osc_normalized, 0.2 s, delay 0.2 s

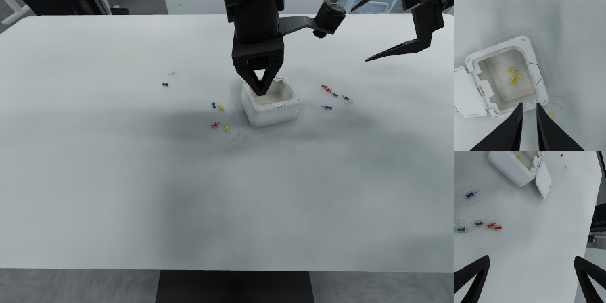R 606 -254 111, 13 74 -66, 61 47 64, 99. L 477 -34 82, -2 -22 -98, -100 7 1, 16. Base. Camera 216 23 288, 51 1 -86, 1 -100 -1

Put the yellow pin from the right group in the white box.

[0.000, 0.000, 0.000, 0.000, 0.000, 0.000, -1.00, -0.023, 0.083, 0.006, 0.005, -0.009, -0.209, 0.55, 0.000, 0.000, 0.000]
